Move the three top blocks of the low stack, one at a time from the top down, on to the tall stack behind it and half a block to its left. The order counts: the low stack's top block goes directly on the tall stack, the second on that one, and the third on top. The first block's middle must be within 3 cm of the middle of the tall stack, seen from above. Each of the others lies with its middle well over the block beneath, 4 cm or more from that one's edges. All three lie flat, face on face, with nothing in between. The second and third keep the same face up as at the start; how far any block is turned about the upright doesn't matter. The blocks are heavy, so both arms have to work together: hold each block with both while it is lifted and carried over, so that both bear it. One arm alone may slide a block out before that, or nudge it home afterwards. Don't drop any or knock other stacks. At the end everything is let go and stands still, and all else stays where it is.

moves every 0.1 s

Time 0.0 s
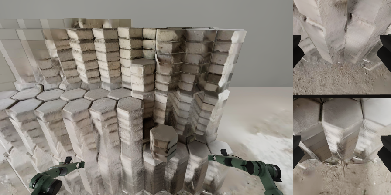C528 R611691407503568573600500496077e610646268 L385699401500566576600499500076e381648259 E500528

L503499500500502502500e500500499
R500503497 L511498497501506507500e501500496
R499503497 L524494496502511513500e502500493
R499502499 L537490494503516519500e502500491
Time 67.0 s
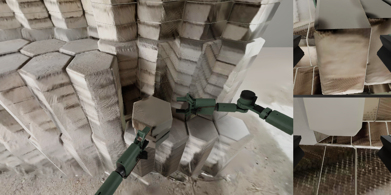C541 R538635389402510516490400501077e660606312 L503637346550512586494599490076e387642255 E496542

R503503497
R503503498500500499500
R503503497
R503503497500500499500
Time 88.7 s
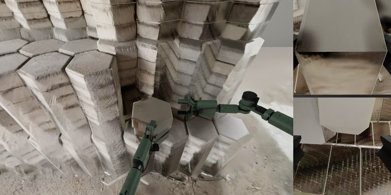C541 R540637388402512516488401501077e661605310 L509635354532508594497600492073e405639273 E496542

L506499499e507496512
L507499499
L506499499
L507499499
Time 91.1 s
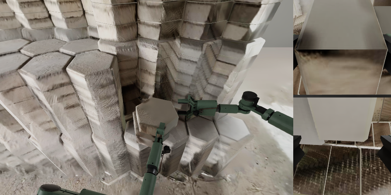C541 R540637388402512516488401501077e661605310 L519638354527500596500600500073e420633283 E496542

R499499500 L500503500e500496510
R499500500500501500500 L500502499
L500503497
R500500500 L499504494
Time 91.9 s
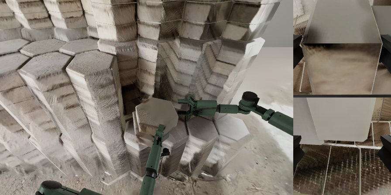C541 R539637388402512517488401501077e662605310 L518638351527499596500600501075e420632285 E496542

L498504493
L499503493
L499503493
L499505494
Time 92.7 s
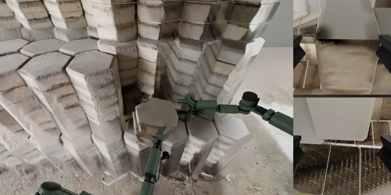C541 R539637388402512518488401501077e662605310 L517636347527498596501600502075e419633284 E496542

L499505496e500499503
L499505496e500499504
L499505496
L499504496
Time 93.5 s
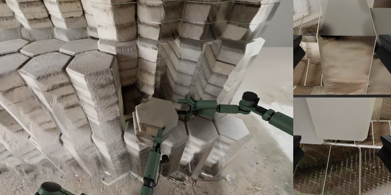C541 R539637388402512518488401501077e662605310 L516636344527498596501600502075e419633284 E496542

L500505498
L500504499
L500504500
L500504500
L500505500
L500503500
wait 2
L494501499499501501500
R500500501500501500500 L488501499499502501500
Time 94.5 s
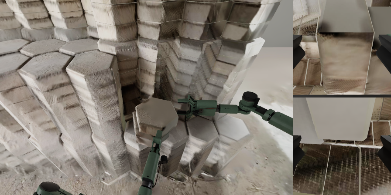C541 R539637388402512518488401501077e662605310 L514637343528499596500600501075e417633284 E496542

L486501500499502500500
L486501500498502501500
R500500501 L486501499
L486501499498502500500
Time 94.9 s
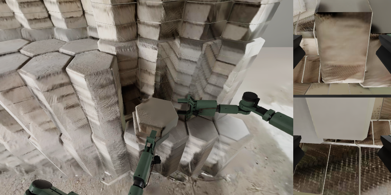C541 R539637388402512518488401501077e662605310 L508637343531502595499600498075e409634286 E496542

R500500501 L490501499
R500501501499501499500 L490500501499501501500
L488500503498502501500
L486501503
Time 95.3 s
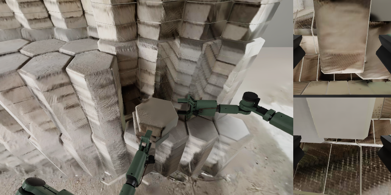C541 R539637389403512519488401502077e662605310 L504637343534505594498600496075e402634288 E496542

R500500501 L486501503498502501500
L488501503
L488501502499501500500
L490501501499501500500
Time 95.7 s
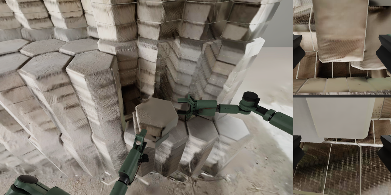C541 R540637389403512519488401502077e662605310 L498637344536507593498600494075e395634290 E496542

L492500503499501501500
L492500504499501501500
L493500503499501500500
L494501503
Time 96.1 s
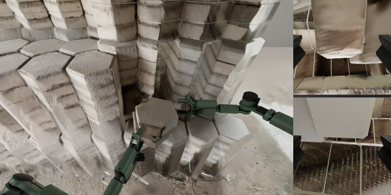C541 R540637389403513519488401502077e662605310 L495638345537509593496600492075e391633291 E496542

L494501503499501500500
L495500502
L496500502499501501500
L496501502
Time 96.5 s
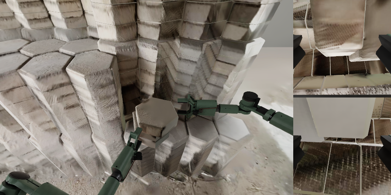C541 R540637389403513519488401502077e662605310 L493638346538510592496599491075e388632292 E496542

L496500502
L496500502
L496500502499501500500
L496500502
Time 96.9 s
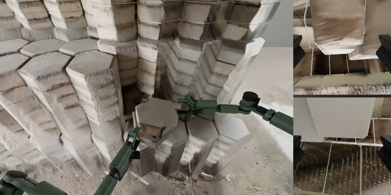C541 R540637389403513519488401502077e662605310 L491638347539511591495599490075e385631293 E496542

L496501502
L496501502
L496500502500501500500
L496500502
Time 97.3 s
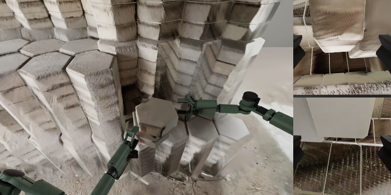C541 R540637389403513519488401502077e662605310 L490638348539511591495599490075e383631294 E496542

L496500502499501500500
hold
hold
hold
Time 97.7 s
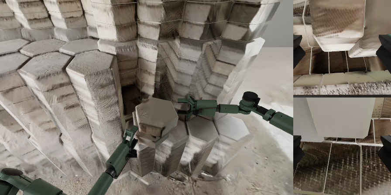C541 R540637389403513519488401502077e662605310 L489638348540512591495599489075e381630294 E496542

hold
R495500501500500499500 L502499506499500501500
R489499502500499498500 L504498511498500501500
R488499503500499498500 L505498512497500501500
R489499503500500497500 L505498512497500501500
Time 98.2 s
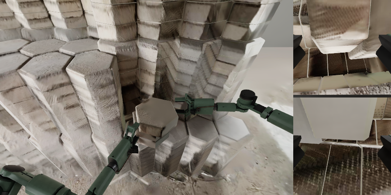C541 R536637390403516519485401503077e661604313 L490637352540516590493599486075e383629297 E496542

R493500501 L503498507
R493499501 L502499506499500500500
R492500502500500499500 L503500508498500501500
R492500501500500498500 L503499509
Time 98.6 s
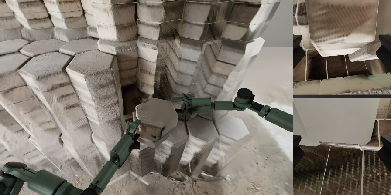C541 R533637391403518519482402503077e660602315 L491637356539518590492598483075e384628299 E496542

R493500501 L503499508499499501500
R493500502500499498500 L503499507498499501500
R495500501 L502499504
R497502501 L501502503
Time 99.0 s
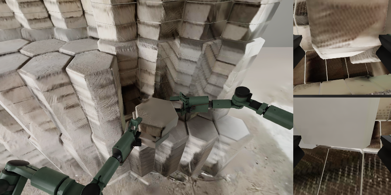C541 R530636391404520518480402503077e659601317 L493636358539520590492598481075e385627300 E496542

R498505501 L501505502
R497505500 L501505502
R497504500 L501504502
R499504500 L500504501
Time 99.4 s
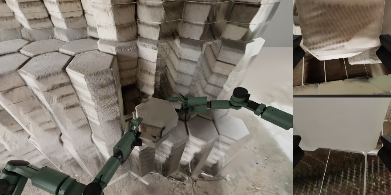C541 R529638392404520518480402503077e658602317 L493638359538521590491598481075e385627300 E496542

R500505500 L500504500
R499505500 L500504501
R499503500 L500503501
R498502500501500505500 L501501501504500498500
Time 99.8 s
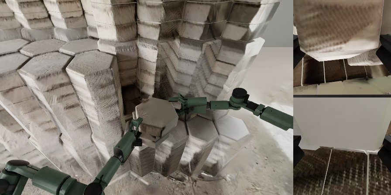C541 R529638392403518519482402502077e657604317 L493638360539519590492598483075e385627300 E496542

R497501500502500509500 L502501502508501496500
R497502499500500506500 L501501502506501498500
R497501499500500506500 L500500502506500499500e500504494
R496500500501500508500 L501499502508500497500e501505493
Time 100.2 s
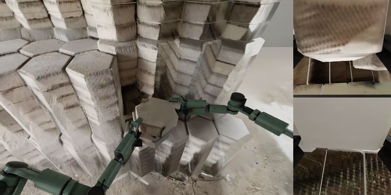C541 R528638393402507519493400500077e652611314 L494638361540507591497600494075e385628299 E496542

R495501500501500509500 L501500502508500497500
R497499500501500506484 L501498502505500498486
R499498499499500502484 L501497501502500499486
R500499500500500501488 L500498500501500500488
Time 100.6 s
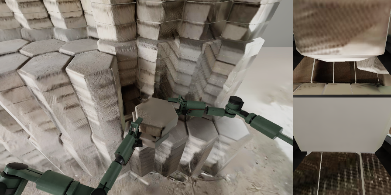C541 R527637393402499519500400499073e648615313 L494638362540501592499600500073e385628298 E496542

R500501500500500500489 L500499500500500500488
R500500500500500500489 L500500500500500500488
R500501500500500500489
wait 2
R500495500 L500495500
R500490500 L500490500
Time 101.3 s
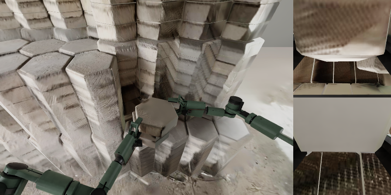C541 R527637393402500519500400500073e648614313 L494638362540501592499600499073e385628298 E496542

R500487500 L500487500
R500486499 L501485500
R500484500 L501484500
R500487501 L500488500
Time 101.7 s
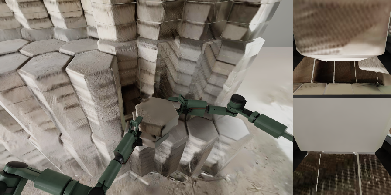C541 R527635392402502519498400503073e651612313 L494635361540504592500600496073e385628299 E496542

R500486502 L500487500
R500483501 L500484500
R499481501 L500481501
R499481502 L500481501
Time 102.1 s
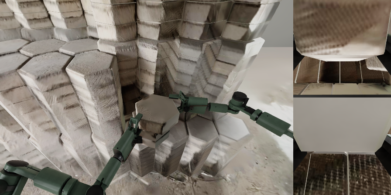C541 R527630392402502519498400503073e653610313 L494630361540504592500600496073e385627300 E496542

R500481502 L500482500
R500486501 L500487500
R500492501 L500493501
R499495502 L500496501
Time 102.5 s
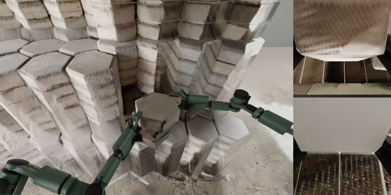C541 R527627392402502519499400502073e655609314 L494626361540503592500600496073e385626301 E496542

R499495501 L500496500
R499495501 L500496500
R500496501 L500495500
R500496501 L500495500
R499498501 L500496500
R499498500 L500496500
R500498500 L500496500
R500498501 L500497500
L500497500
L500497500
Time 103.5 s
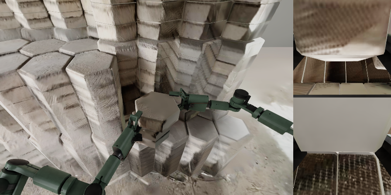C541 R527626392402501519499400502073e654608314 L494626361540503592500600497073e385626301 E496542

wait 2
R500493500e500493500 L500492500e500493500
R500486500e500486500 L500485500e500486500
R500482500e500482500 L500480500e500482500
R500482500e500482500 L500480500e500482500
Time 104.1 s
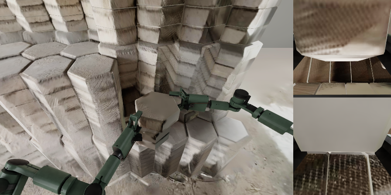C541 R527625395402501519499400502073e654607317 L494624364540503592500600497073e385625305 E496542

R500482500e500482500 L500481500e500482500
R500482500e500482500 L500481500e500482500
R500482500e500482500 L500480500e500482500
R500483500e500482500 L501481500e501482500
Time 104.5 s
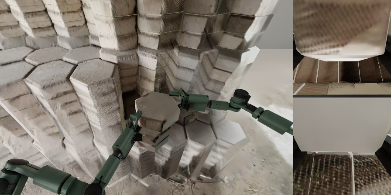C542 R526626388402501519499400501073e653608310 L493626357540503592500600497073e384626297 E496542

R500483500e500482500 L500481500e500482500
R500482500e500482499 L500480500e500482500
R500482500e500482499 L500480500e501482501
R500482500e501482500 L500481500e500482501
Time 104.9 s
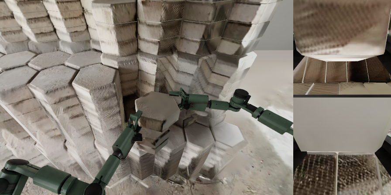C542 R526627389402501518499400501073e654610312 L493627358539503592500600497073e385628298 E496542

R500482499e501482500 L500481500e500482500
R500482500e500482499 L500480500e500481500
R500482500e500482500 L500481500e500481500
R500482500e500482500 L500481500e501482500
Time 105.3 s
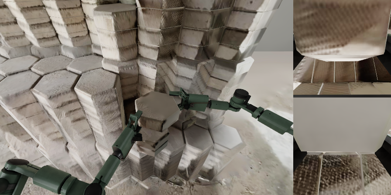C541 R525625391402501519499400501073e653608313 L493625360540503592500600497073e384626299 E496542

R500483500e500482500 L500481500e501482500
R500483500e500482500 L501481500e501482500
R500482500e500482500 L500480500e501482500
R500482500e500482500 L500480500e500482500
